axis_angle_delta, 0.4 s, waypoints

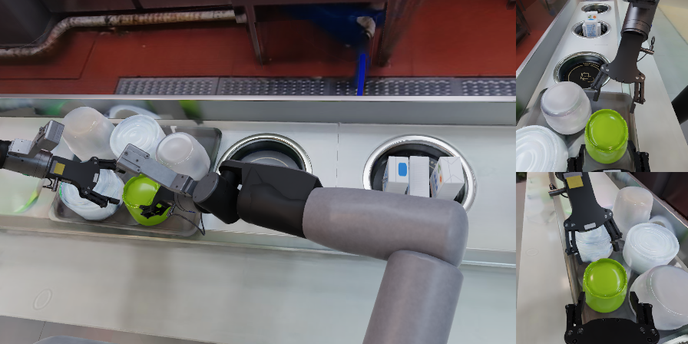R 439 189 219, 28 75 -60, 94 -35 0, 69. L 455 282 221, 4 -73 -68, -100 -6 0, 69. Camera 103 -189 961, 46 19 -87, 10 -98 -16

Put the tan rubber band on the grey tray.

right position: 0.0 0.0 2.7; rotation: 0.53 -0.83 0.18 0.2; gripper: 7.0
left position: 0.0 0.0 2.7; rotation: 0.29 -0.77 0.56 0.4; gripper: 7.0
